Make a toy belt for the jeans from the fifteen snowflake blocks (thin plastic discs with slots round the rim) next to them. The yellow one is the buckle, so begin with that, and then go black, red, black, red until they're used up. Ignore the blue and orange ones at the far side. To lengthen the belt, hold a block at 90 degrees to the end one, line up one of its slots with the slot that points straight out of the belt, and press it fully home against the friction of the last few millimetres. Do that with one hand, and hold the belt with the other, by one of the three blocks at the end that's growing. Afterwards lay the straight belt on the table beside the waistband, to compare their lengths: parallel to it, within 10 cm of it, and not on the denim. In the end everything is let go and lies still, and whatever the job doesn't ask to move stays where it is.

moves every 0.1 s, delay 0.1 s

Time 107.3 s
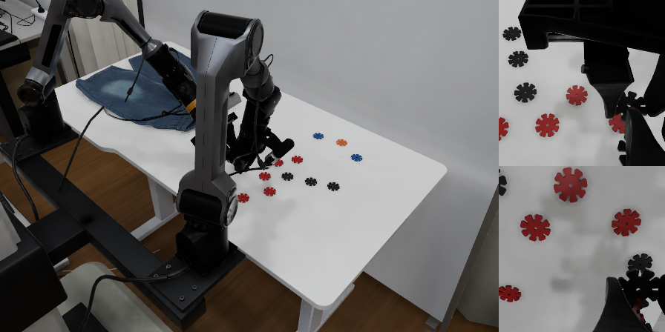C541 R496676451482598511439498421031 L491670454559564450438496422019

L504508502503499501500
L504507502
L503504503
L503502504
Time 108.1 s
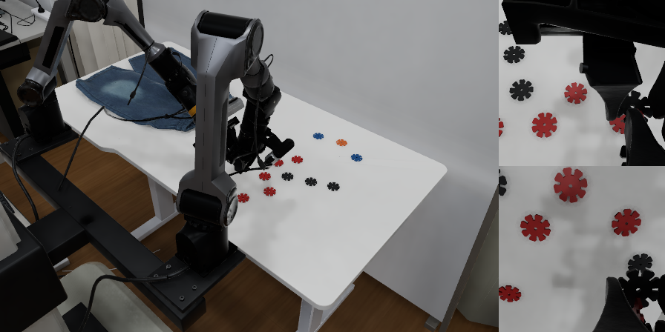C541 R496676451482598511439498421031 L492672454558565451438496422019

L502501502
hold
hold
hold
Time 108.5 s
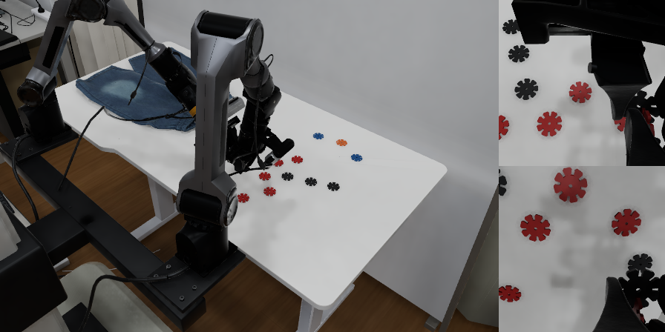C541 R496676451482598511439498421031 L492673454558566452439497421019

hold
L500500500499500501481
L500500500499500500481
L499500500500500500494
hold
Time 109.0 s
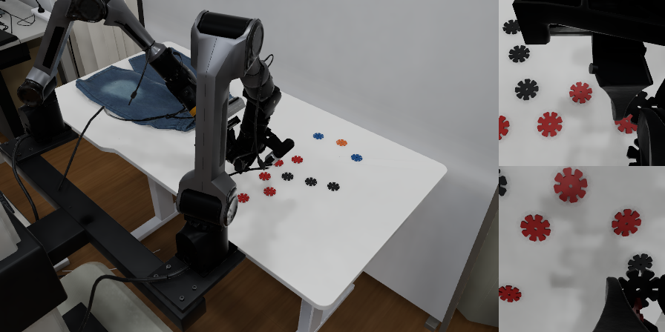C541 R496676451482598511439498421031 L492673454558566452439497421002

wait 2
R500499500500500500520
R500499500500500500520
R511492492500500500515 L496502507497498502499
R522484483 L492503513494495504499
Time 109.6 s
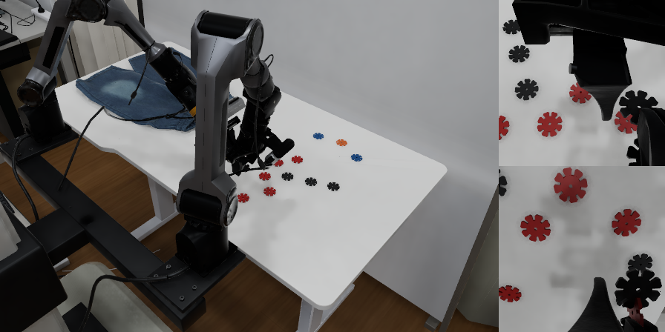C541 R496676451482598511438497421049 L492673454558566452439497421002

R530490498500487498500 L487504521489491507499
R533500518500475496500 L484502526485489508499
R523509552501460493500 L482498531482486508499
R512514575501452490500 L480496533480484508499
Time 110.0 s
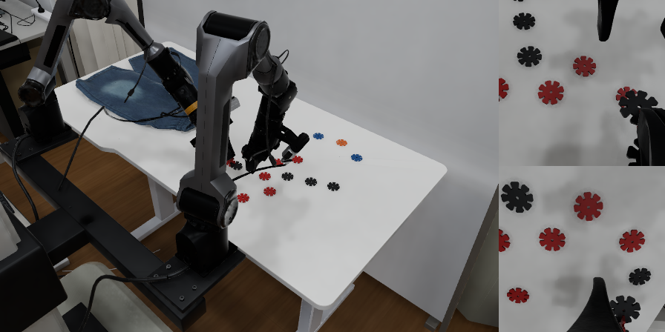C541 R505674452482598509450499413049 L487676462557566451447484417001

R494520586500448488500 L479494532479483507499
R482523587499448488500 L479492531479483506499
R475527576499454488500 L481490527480484505499
R473529564499459489500 L483489524482485504499
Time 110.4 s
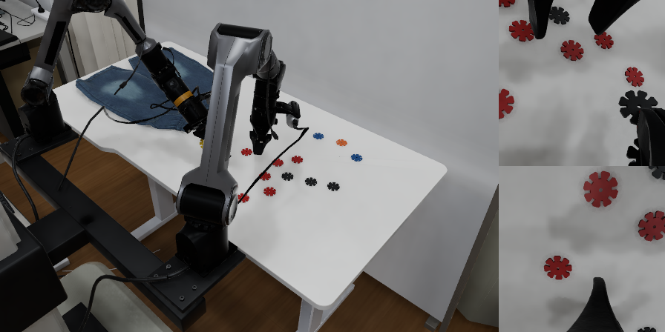C541 R504681480491600502504502400049 L479677473560562450467462414001

R480530541500473492500 L487489517485489502499
R488529523500484495500 L491490512488491501499
R496519511500493498500 L496490506492495499499
R501509508501497499500 L499491502496497499499
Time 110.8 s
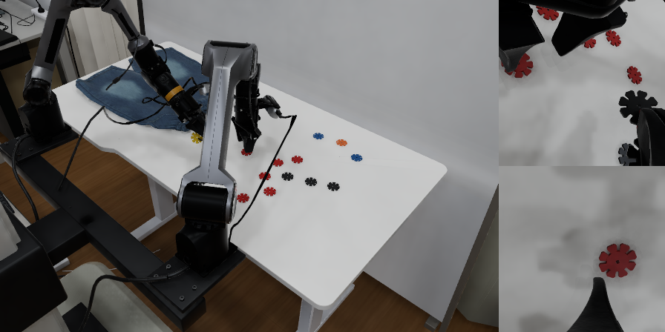C541 R497692491498600497534498406049 L475676479564557449480449417001

R501501509503498499500 L501492500498499498499
R501499509503498499500 L501493500
R501499508503498499500 L501494500
R500499506 L501494500
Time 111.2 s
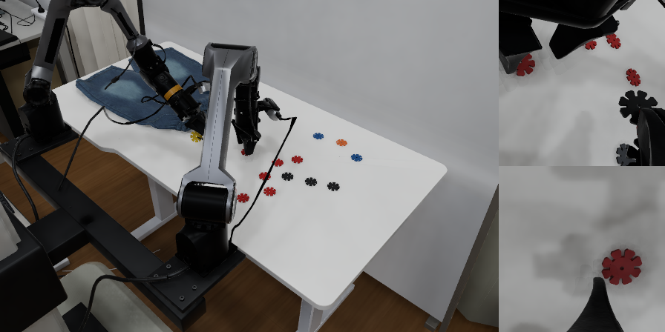C541 R497693492498600497535498406049 L474675479565556449481447417001

R500500504 L501494500
L500496500
hold
hold
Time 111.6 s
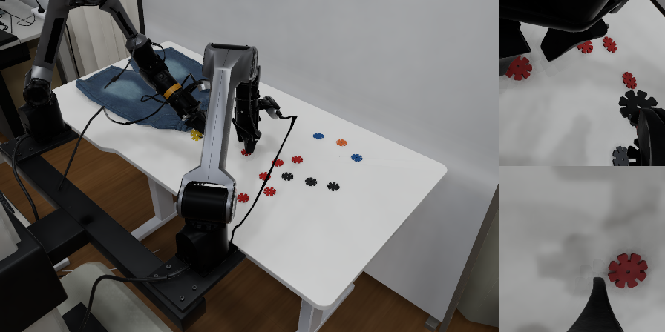C541 R498693493499600499536499407049 L475673479566555449481447418001

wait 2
R499509499501500499500
R499517498502500498500
R499520497
R498519495
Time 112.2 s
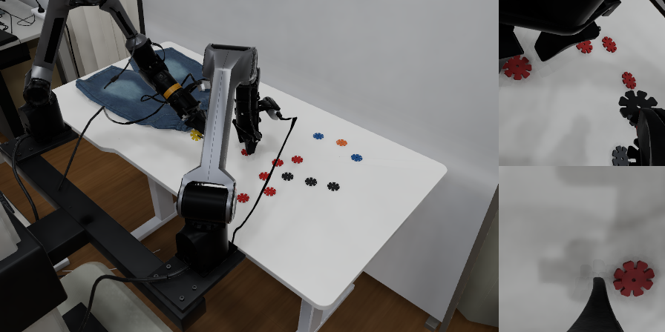C541 R498695494500600502537502407049 L475673479566555449481447418001

R497516494
R498514493497501500500
R498508494497501500500
R498506495
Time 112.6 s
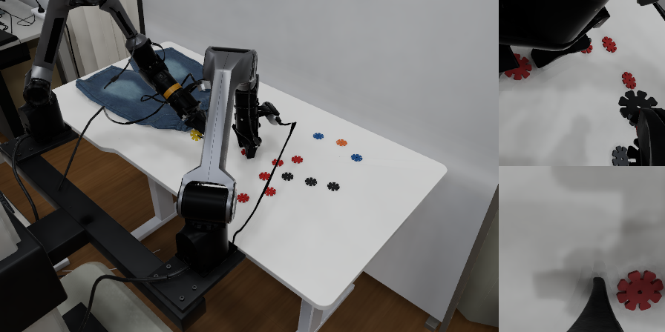C541 R498699494501600502537502407049 L475673479566555449481447418001

R498506494498501501460
R498506494498501501460
R498506495498501501466
R497506495498501501470
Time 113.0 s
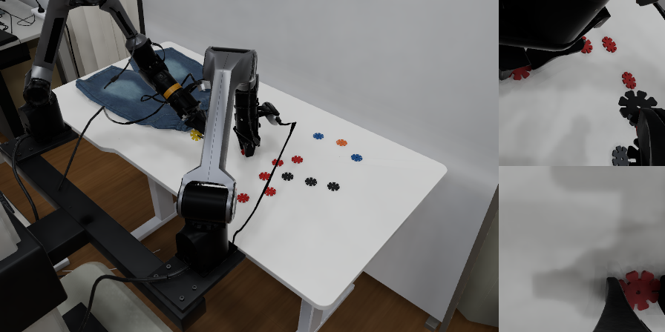C541 R498699494501600501537501407031 L475673479566555449481447418001

R498506495498501501470
R498506495498501501470
R498497497
R498487498499501500490
R499473496500502502490 L507500500496496502499
R500460494500502505490 L513501501492493504499
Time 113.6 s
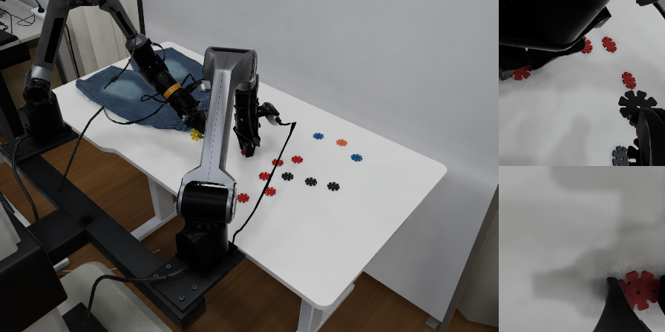C541 R498698493501600501537500407031 L475673479566555449481446418001

R508462484505506515490 L522501501486488507499
R515470474508510526490 L528503499482485509499
R529480469516518529490 L533504497479482510499
R538482472522524527490 L535505497477481511499
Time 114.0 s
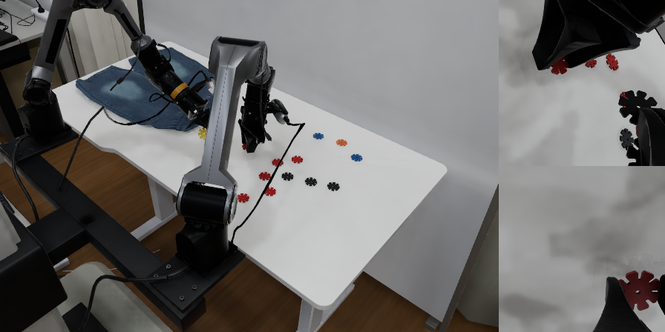C541 R500690487483598504528509404031 L481673480570552451497433426001

R544480477525528517490 L533505497477482511499
R547479480525529509490 L529506497479484511499
R526478486519522502490 L522507498484487509499
R505478492513515499490 L517508498488490507499
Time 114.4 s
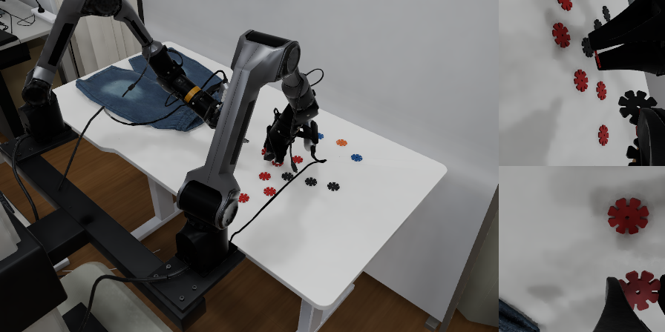C541 R514686477469588535492534406031 L492672479575547453518417447001

R489480499507507499490 L510508498494495505499
R483483503504503499490 L505507498498498503499
R484486504503501499490 L503507498
R487487503 L502507498
